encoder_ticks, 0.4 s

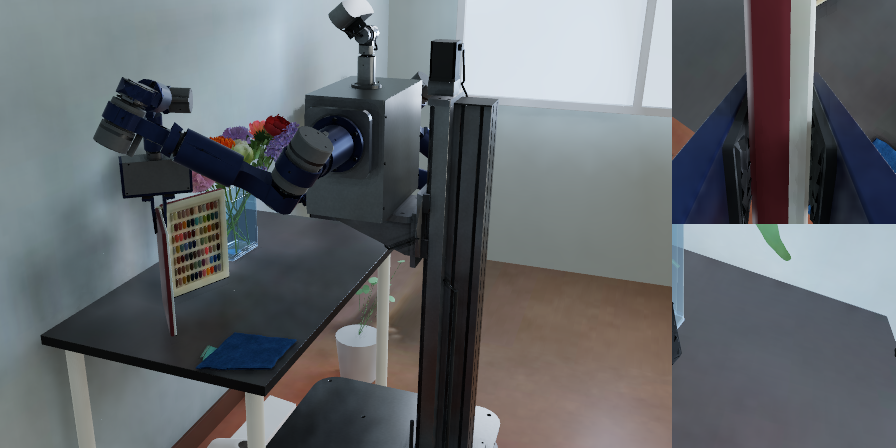R joints -137 69 120 -144 33 34 -15, 451 -404 147, 93 -1 -36, 10 -95 29, 86. L joints -33 64 24 -102 -116 70 -16, 482 218 251, 8 -10 -99, -77 -63 0, 14. Torso joints 507. Base. Camera -494 1564 844, 35 -87 -34, -93 -37 0
490,2837,3412,406,2424,2436,1877,86,1674,2781,2325,891,733,2839,1861,14,507,0,0,2048

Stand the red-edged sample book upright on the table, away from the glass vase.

490,2837,3412,406,2424,2436,1877,86,1681,2764,2333,923,733,2851,1903,0,507,0,0,2048
